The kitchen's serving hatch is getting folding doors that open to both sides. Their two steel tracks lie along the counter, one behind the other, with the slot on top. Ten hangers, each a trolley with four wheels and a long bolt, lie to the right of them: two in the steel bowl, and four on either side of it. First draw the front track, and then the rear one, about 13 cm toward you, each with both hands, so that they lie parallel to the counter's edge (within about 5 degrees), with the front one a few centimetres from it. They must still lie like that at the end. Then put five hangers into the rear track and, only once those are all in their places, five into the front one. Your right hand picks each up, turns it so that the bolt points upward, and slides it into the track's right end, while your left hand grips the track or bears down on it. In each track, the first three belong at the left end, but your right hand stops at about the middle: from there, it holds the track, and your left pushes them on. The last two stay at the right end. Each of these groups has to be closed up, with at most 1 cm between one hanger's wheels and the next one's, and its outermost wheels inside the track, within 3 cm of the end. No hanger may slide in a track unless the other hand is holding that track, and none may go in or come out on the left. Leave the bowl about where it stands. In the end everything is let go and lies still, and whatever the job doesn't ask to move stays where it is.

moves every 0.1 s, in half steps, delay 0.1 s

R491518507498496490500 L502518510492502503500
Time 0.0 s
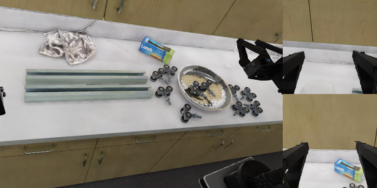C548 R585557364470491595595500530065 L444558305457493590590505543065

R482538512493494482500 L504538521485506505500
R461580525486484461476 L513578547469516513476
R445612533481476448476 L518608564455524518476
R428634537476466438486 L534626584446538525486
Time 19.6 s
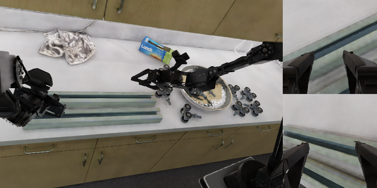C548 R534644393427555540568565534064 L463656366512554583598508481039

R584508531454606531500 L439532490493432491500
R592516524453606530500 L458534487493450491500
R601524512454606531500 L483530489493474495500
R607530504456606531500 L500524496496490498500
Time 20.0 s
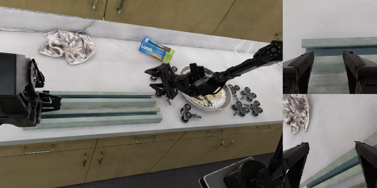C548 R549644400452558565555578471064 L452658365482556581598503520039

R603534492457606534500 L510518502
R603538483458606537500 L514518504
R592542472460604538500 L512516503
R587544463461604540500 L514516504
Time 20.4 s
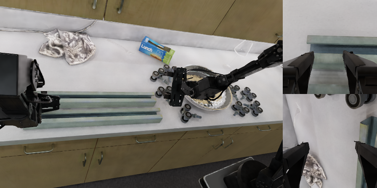C548 R567648401483568571504573431064 L451659364479557579597503524039

R572544459466604544500 L512510503
R559544458467604547500 L505504504
R539542460471600548500
R523538466475596550500
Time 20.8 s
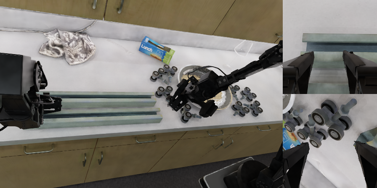C548 R580654396504580560441550437064 L452660365480557580597503523039

R507528479483576541500
R499524487489558532500
R497520492493532517500
R498516495495512507500
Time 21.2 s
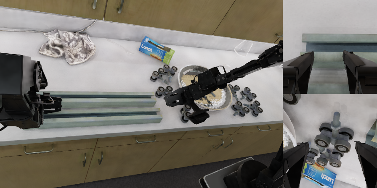C548 R583656392508587549410528467064 L452660365480557580597503522039

R498516495
R500518496
R500516496
R500516496
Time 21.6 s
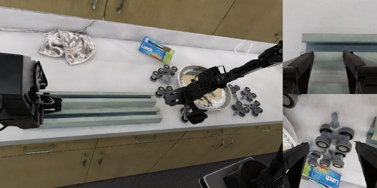C548 R582657392508587548408525470064 L452660365480557580597503522039

R499514497
R501510498
R502506496
hold
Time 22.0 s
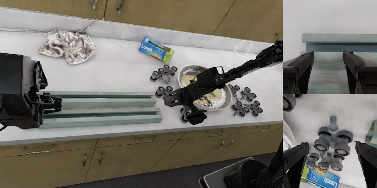C548 R582658392508588547408525469064 L452660365480557580597503522039

hold
hold
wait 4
R502512505500500500466
R502524510502500501466
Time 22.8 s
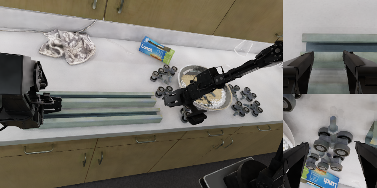C548 R582659392508588547408525469058 L452660365480557580597503522039

R507542520504500502478
R508556527504500500495
R513556531
R511552531503498499500
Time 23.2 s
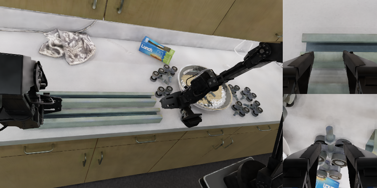C548 R582667394507587548408524470030 L452660365480557580597503522039

R510540528
R509532525
R507516518
R505506513
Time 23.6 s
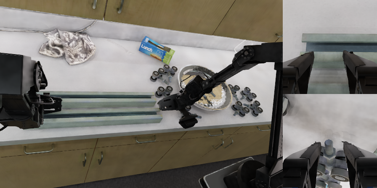C548 R583674398507587548408525469030 L452660365480557580597503522039

R505500509
R506498507
R508496508
R507498505
R507498505
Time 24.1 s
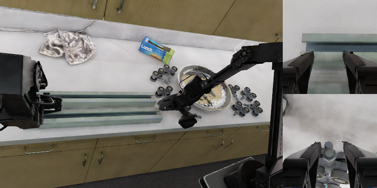C548 R583675398507587549408525469030 L452660365480557580597503522039

R500496504
R501498503
hold
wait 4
R500500500500500500470
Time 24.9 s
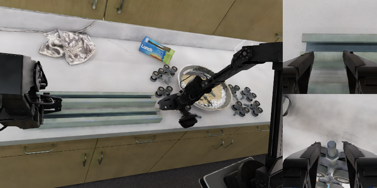C548 R584675399507587549408525470030 L452660365480557580597503522039

R500500500500500500470
R500498500502500501483
R500500500500500500490
R500500500501500498490
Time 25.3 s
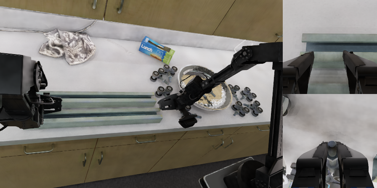C548 R584674399507587549408525470010 L452660365480557580597503522039

R500498500501500498490
R500496500
R500492500
R499474502 L504500500
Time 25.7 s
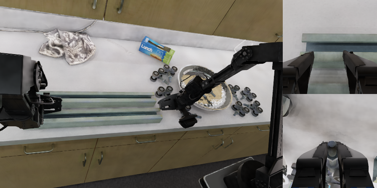C548 R584674399508587549408525470011 L452660365480557580597503522039

R497454503 L512504498
R498426504503492497490 L515506506
R499406508508484492490 L515508515
R510400513513460475490 L507510529
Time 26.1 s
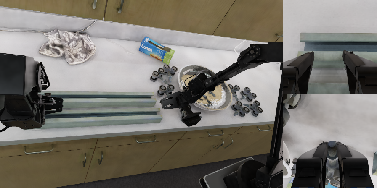C548 R585668398509587549410528466011 L453661365480557579597503523039

R520404515517440459490 L496510540
R529410519521422446490 L494518534
R532414522525414437490 L495524526
R524420525526410433490 L498530514
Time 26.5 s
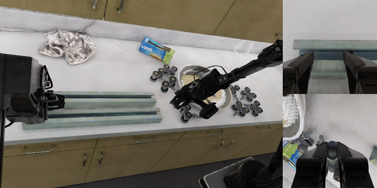C548 R588655399510580559440552439011 L454664370480557579597503522039

R518424525527408431490 L500534504
R509430525528408429490 L500536500
R503434523528410427490 L500540496
R495442522530410428490 L502544490
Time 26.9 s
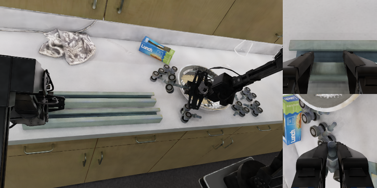C548 R591645402504568573507573432011 L453667373480555581597504522039

R487446521532410429490 L503548484494500498500
R482454516535410432490 L506548476491500496500
R477460512537410433490 L506546476491500496500
R473470508539410434490 L506546474488500497500
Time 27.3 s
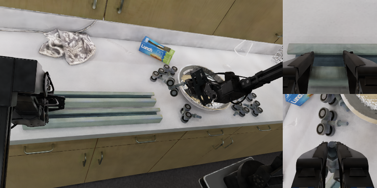C548 R589639403487556582569565467011 L453668374479552583597504522039

R470482505539410434490 L505544474488500497500
R467504501541408439490 L505546472486500496500
R464522502542406442490 L505544472487498495500
R470544509539416454490 L505546472486498496500
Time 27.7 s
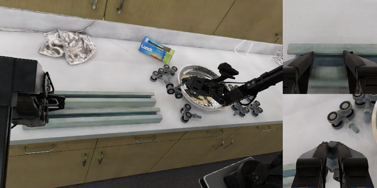C548 R584639402461548579591531526010 L453668374479552583598504522039

R474556515536426461490 L505546472486500496500
R477562514525450478490 L505546472486500496500
R479562513515470489490 L505546472486500496500
R483550510508488497490 L507546473487500495500
